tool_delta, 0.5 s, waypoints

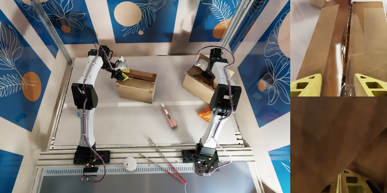R 401 875 666, 18 90 40, 64 -42 64, 0. L -119 814 621, 81 58 -4, -9 6 -99, 36. Camera 998, -1 87 50, 100 1 0

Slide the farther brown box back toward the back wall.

R500545519500504498500 L504506477503492492508
